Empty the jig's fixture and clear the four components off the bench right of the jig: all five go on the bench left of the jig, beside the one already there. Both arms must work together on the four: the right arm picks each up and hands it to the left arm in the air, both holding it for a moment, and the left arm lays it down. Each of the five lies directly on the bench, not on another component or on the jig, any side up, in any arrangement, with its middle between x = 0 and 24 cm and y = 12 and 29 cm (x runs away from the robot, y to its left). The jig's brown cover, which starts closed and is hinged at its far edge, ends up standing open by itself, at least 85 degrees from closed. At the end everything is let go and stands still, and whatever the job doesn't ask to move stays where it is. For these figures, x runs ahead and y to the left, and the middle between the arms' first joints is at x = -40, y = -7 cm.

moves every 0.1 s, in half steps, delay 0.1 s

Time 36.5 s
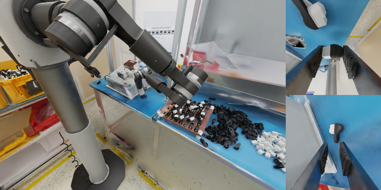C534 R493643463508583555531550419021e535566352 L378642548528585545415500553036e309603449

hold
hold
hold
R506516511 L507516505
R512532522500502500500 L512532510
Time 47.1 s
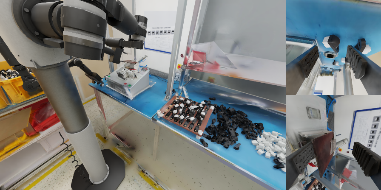C534 R459578528556547568530412537070e490529434 L389641520532585541416507553051e300603445

R525452526e510496498 L490418512
R527462530 L492404524
R527470530 L496420523
R527476530 L499444518
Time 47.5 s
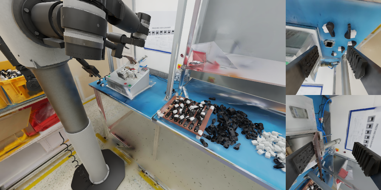C534 R463571533556547568530412536070e492527434 L387625523533585541416507554051e302603448

R527484526 L500472510
R524488522e502506498 L501490504
R499482494e502510498
R476478464
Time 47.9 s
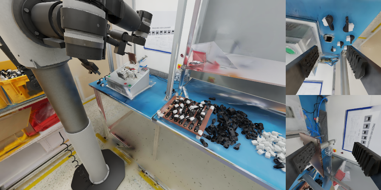C534 R468566537557546568531411535070e494525434 L387622524533585541416507553051e305603450

R471470426
R476464395
R487476411
R496484438e522514486
